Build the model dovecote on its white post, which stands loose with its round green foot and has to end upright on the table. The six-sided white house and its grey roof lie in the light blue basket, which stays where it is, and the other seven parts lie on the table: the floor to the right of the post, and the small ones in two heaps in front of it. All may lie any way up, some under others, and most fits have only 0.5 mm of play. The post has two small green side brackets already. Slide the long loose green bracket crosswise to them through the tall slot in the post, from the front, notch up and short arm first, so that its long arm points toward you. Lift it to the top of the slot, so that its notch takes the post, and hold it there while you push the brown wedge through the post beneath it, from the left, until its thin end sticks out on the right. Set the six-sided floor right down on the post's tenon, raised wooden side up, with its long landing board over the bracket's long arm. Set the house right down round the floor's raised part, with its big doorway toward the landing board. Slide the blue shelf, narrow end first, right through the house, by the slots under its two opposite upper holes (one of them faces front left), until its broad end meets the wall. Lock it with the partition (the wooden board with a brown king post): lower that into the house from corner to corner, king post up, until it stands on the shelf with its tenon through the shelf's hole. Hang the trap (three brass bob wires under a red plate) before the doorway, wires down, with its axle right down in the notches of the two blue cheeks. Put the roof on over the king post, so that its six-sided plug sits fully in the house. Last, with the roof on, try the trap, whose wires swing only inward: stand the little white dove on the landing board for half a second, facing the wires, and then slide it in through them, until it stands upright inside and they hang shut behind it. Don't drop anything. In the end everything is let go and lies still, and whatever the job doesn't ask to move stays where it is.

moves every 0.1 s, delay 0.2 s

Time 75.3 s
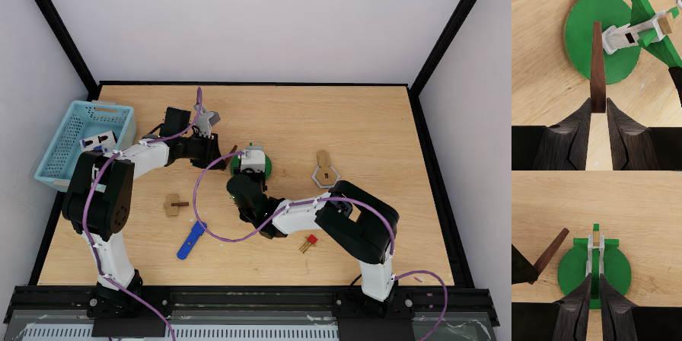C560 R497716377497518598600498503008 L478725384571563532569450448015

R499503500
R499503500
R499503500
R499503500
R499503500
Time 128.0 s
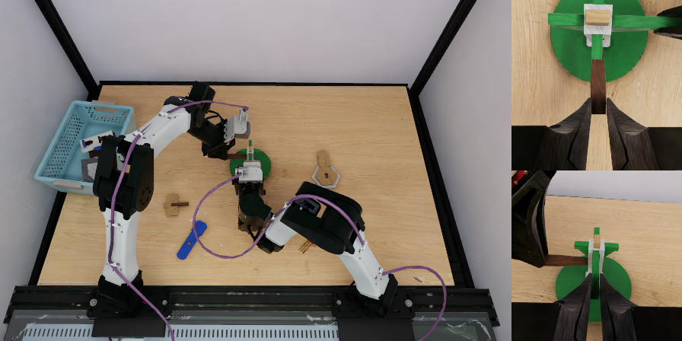C560 R496717377498495600600495502007 L482724390562578502503500400015

R496500499 L515501501501504496490
R497500499 L515501501501504496490
R497500500 L515501501501504496490
R497500500 L514501501501504496490
R496500499 L514501501501503496490
R497500499 L514501501501503496490
R497500500 L513500501501503496490
R497500500 L513501501501503496490
R497500500 L512501501501503496490
R497500499 L511500501501503496490
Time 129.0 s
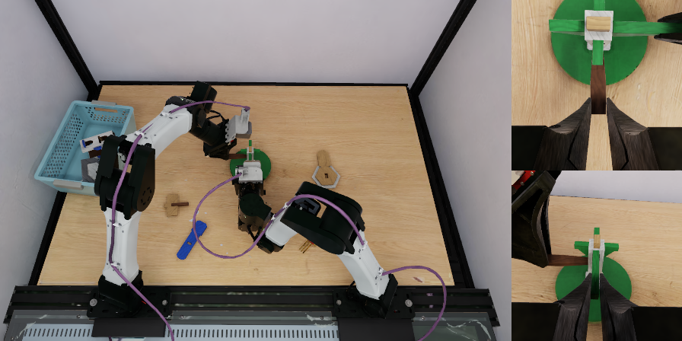C560 R496717377498495600600495502007 L483724390562578502503500400015

R497500499 L511500501501503496490
R497500500 L510501501500503497490
R497500500 L509500501500502497490
R497500500 L509500500500502497490
R497500499 L508500500500502497490
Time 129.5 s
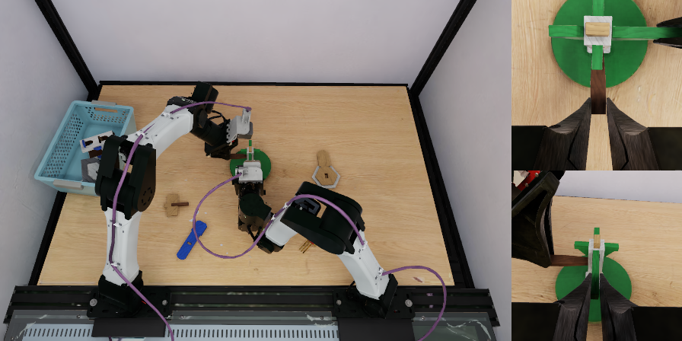C560 R496717377498495600600495502007 L484724390563578502502500400015

R497500500 L507500501500502497490
R497500500 L506500501500502497490
R497500500 L506500500500502497490
R497500499 L505500500500502497490
R497500500 L505500500500502497490
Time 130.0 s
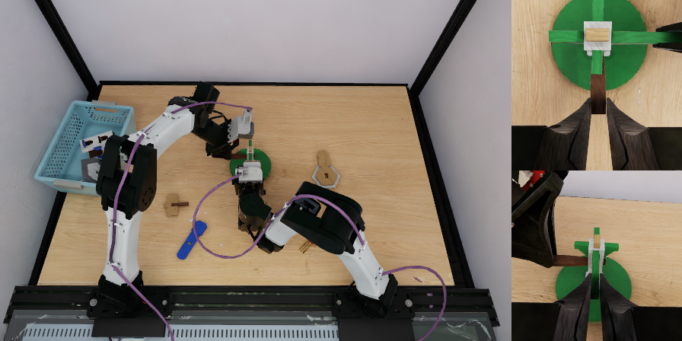C560 R496717377498495600600495502007 L485724390563578501501500400015

R497500500 L504500500
R497500500 L503500500
R497500500 L503500500
R497500500 L503500500
R497500500 L503500500
R497500500 L503500500
R497500500 L503500500
R497500500 L503500500
R497500500 L502500500
R497500500 L502500500
R497500500 L502500500
R497500500 L504500500
R497500500 L506500501
R497500500 L508501501500502497490
R497500499 L509501501501502497490
R497500499 L510501501501502497490
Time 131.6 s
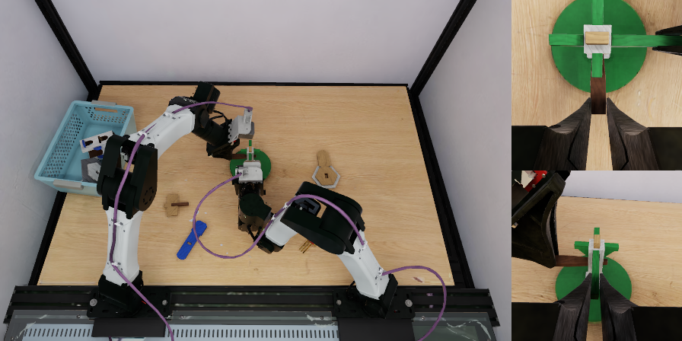C560 R496717377498495600600495502007 L485724391564577500501500400015

R497500500 L512501502501503497490
R497500500 L513501502501503496490
R497500500 L515501502501503496490
R497500499 L515501501502502497490
R496500499 L515501501502502498490
R497500499 L516500501
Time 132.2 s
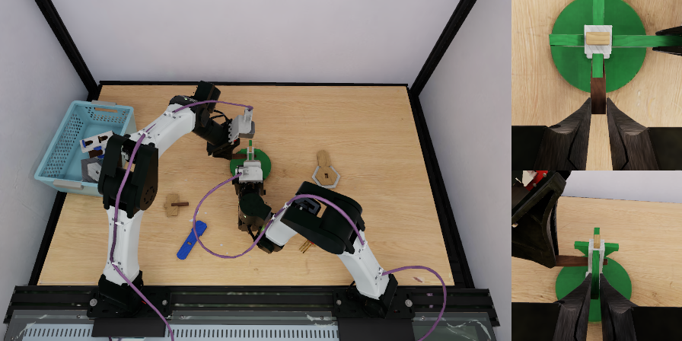C560 R497717378498495600600495502007 L485724391563577500501499400015

R497500499 L517500500502501499490
R497500499 L517500500
R496500499 L516500500
R496500499 L516500500
R496500499 L516500500
R496500499 L516500500
R496500499 L516500500
R496500499 L516500500
R496500499 L516500500
R496500499 L516500500
R496500499 L516500500
R496500499 L516500500
R496500499 L516500500502502498490
R496500499 L516500500502502498490
R496500499 L516499501502502499490
R496500499 L516499501502503500490
R496500499 L516499501503504501490
R496500498 L515499501503504501490
